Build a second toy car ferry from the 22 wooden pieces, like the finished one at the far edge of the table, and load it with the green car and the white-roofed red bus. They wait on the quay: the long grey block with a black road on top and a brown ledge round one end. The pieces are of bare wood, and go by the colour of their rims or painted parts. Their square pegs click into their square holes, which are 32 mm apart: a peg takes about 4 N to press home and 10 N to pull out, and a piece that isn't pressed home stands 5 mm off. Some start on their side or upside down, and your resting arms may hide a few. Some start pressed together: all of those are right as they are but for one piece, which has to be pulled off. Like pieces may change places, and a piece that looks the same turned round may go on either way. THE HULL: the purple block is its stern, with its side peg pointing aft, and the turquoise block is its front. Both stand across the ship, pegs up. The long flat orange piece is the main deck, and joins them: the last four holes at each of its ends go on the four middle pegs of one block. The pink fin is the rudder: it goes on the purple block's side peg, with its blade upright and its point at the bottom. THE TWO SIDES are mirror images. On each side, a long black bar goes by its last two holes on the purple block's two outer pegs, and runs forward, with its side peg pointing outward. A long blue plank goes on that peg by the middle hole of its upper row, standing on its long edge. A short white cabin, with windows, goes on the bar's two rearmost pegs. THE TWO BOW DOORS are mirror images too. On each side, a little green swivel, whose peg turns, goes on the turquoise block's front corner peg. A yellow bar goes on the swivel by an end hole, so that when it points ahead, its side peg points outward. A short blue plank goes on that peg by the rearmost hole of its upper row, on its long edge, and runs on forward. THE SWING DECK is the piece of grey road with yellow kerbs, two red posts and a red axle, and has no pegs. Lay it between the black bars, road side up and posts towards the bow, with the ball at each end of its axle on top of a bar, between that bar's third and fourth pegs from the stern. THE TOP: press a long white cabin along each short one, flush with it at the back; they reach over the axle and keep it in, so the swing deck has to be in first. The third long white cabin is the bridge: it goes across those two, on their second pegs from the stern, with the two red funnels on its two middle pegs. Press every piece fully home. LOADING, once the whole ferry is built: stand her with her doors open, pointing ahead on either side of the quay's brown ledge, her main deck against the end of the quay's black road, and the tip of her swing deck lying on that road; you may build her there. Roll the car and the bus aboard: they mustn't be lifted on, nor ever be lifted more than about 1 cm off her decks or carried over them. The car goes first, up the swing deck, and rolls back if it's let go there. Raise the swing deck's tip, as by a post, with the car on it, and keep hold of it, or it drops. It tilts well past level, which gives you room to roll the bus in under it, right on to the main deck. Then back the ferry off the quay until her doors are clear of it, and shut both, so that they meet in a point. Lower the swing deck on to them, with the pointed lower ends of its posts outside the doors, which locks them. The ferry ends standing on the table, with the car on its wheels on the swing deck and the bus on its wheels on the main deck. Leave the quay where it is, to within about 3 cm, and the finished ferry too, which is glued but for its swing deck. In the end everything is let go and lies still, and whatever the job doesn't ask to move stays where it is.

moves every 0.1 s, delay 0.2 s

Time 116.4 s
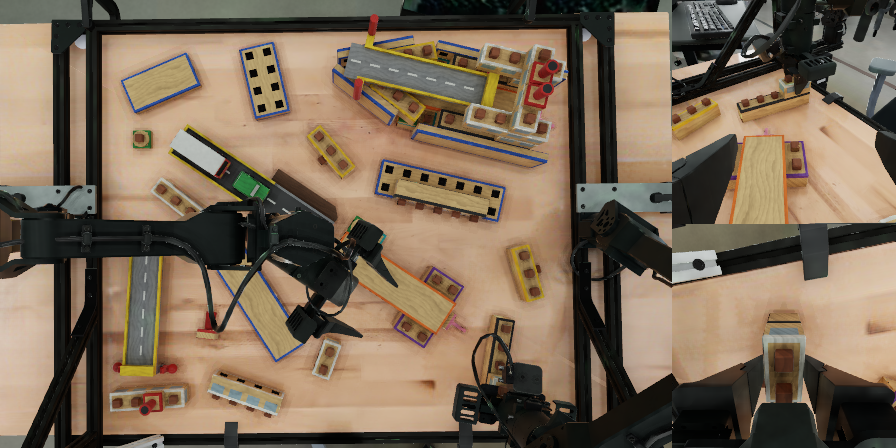C589 R572701182500600500401500517031 L520668223576536446444495418079

R481467523500482501490 L515535495501470515500
R474469535501474501490 L510535497503465513500
R473471540501471501490 L505531497504464510500
R475477545501469501490 L499522498504468506500
R479481545501468501490 L495516500504473503500
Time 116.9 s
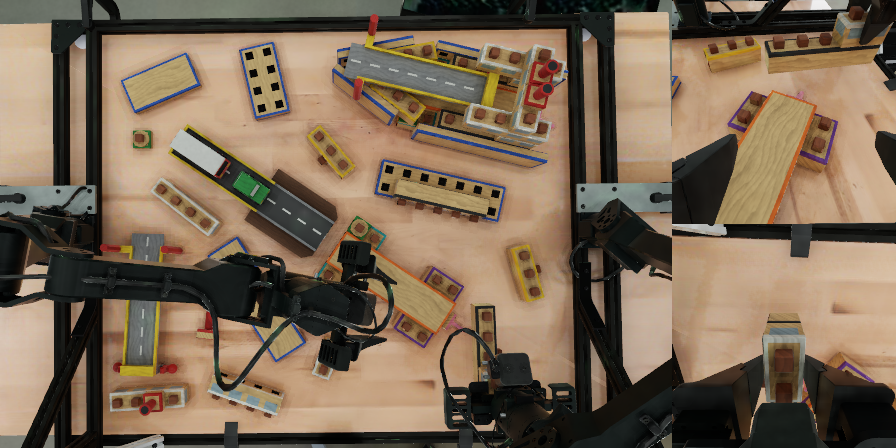C589 R562686194501600500401501485031 L525684221583556490494492401079

R482489546501468501490 L496507501503485501500
R484494546501468501490 L499502501501495500500
R489502547501468501490
R491505547501469501490
R494511538501475500490
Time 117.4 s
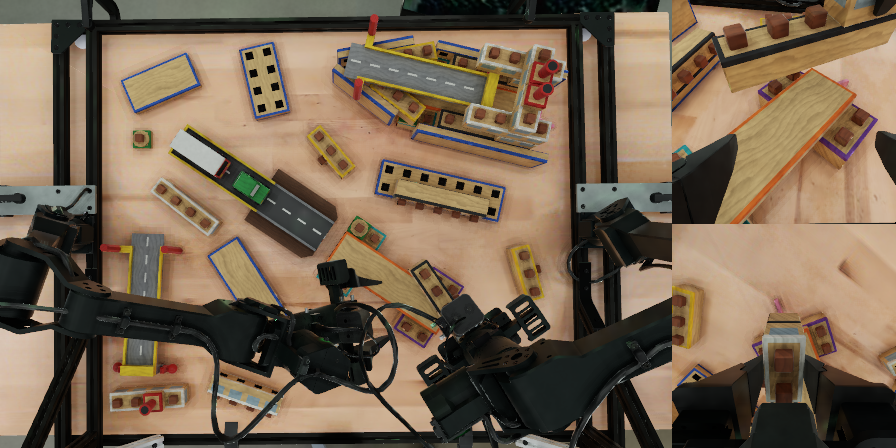C589 R553681217500600500424500435031 L524687221581557512517496402079

R497515529501480500490
R499520514501490500490
R500523504
R501514500
R501505500
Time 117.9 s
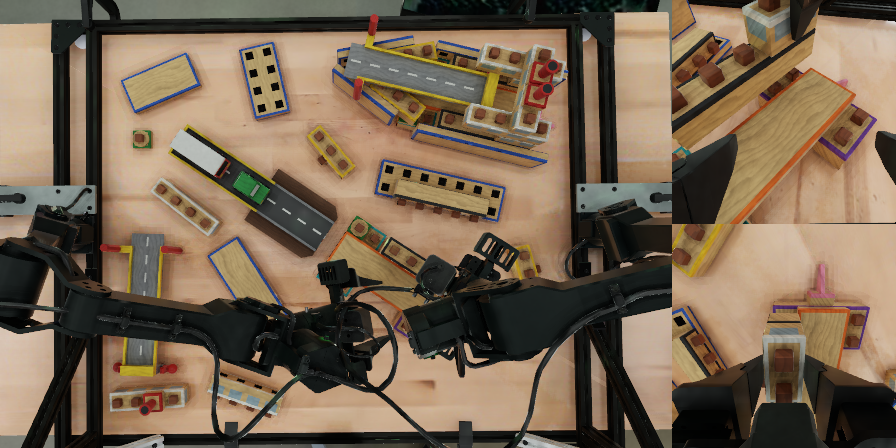C589 R551689228501600500445500416031 L524687221581558512517496402079

hold
hold
hold
R499502501500500501490
R498504501
R499505500
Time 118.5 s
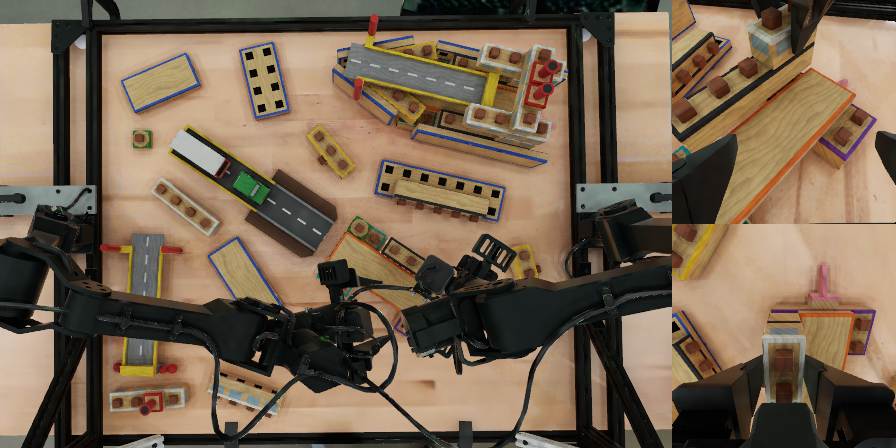C589 R551690228501600500445500416031 L524687221581558512517496402079

R500505500
R500506500
R500505500
R501504501
R502505501
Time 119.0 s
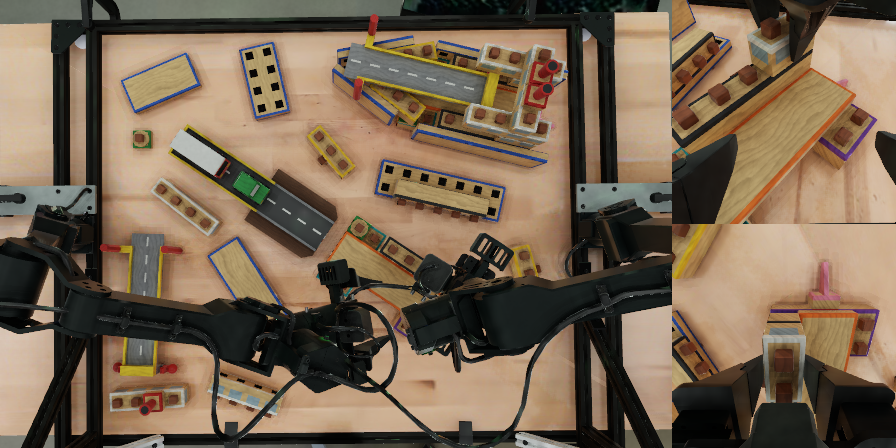C589 R551692228500600500445500416031 L524687221581558512517496402079

R501504501
R501504500
R501505500500500498490
R502506500
R502506500
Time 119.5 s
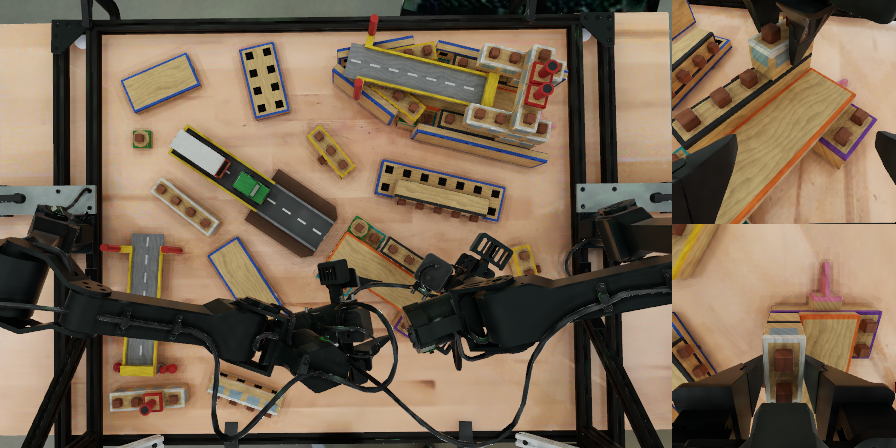C589 R551694229499600500445499416031 L524687221581558512517496402079

R503506501
R503507501501500498490
R503507501
R503506501501500497490
R500500500500500500490
